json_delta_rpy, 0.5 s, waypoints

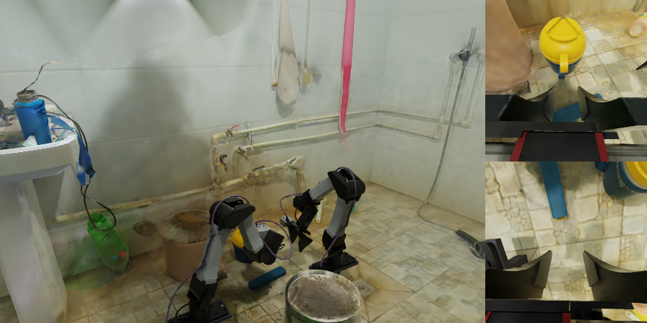R 183 -247 112, 4 57 -82, 100 -8 0, 68. L 206 -46 122, 91 -26 -31, -26 -97 3, 46. Camera -817 584 958, 83 -45 -32, -48 -88 0

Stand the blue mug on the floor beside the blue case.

{"left": {"position": {"x": -3.8, "y": 13.4, "z": -1.3}, "rotation": {"roll": 1.9, "pitch": 0.4, "yaw": 1.3}}}
